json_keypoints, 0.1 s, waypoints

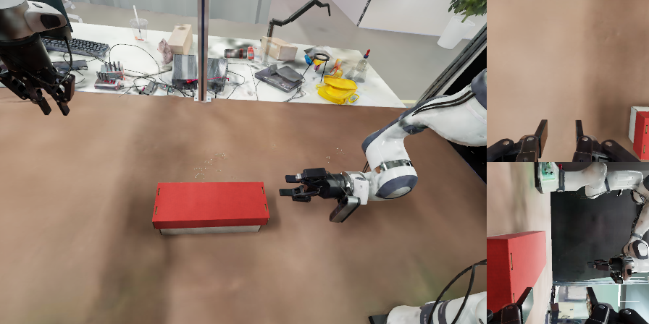R 363 -224 175, 0 100 2, 0 -2 100, 62. L 496 350 310, 0 1 -100, 1 -100 -1, 35. Camera 3 2 717, 63 -16 -76, -9 -99 13
{"right": {"points": [362.6, -343.7, 172.7, 362.9, -223.1, 133.5, 363.3, -224.3, 215.5]}, "left": {"points": [495.6, 349.0, 429.9, 496.0, 322.4, 309.7, 495.5, 377.1, 310.1]}}

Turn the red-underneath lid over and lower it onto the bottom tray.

{"right": {"points": [360.1, -345.6, 176.3, 361.4, -225.4, 135.7, 361.0, -225.7, 217.9]}, "left": {"points": [495.7, 349.5, 429.9, 496.1, 322.1, 309.9, 495.6, 377.1, 309.9]}}
